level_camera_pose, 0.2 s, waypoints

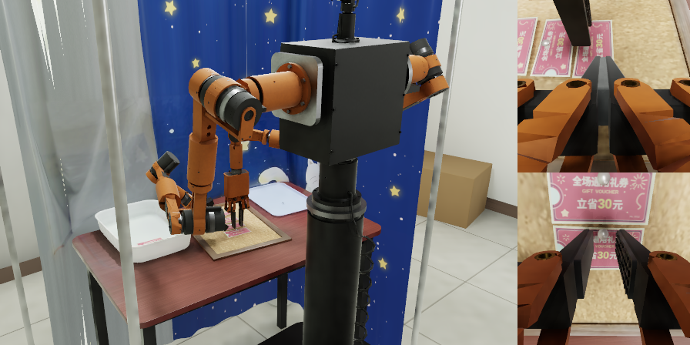R -77 767 1579, 0 100 0, 88 0 48, 19. L -122 755 1525, 62 70 36, 49 2 -87, 0. Camera 804, 0 34 94, 100 0 0
R481692645500600500588500548019 L469689631562570536549502413000

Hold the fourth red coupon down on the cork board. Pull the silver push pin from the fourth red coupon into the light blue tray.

R481694645500600501587499549021 L474693633562570535548502413000
